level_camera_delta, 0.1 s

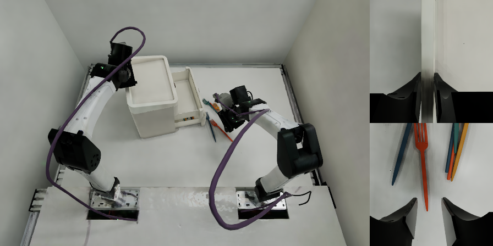R 208 874 484, -23 92 32, 80 -1 60, 33. L -239 688 591, -18 70 69, 97 0 25, 15. Camera 950, 0 87 50, 100 0 0

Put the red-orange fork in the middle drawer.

R489517502499496501501 L501506500497500500485
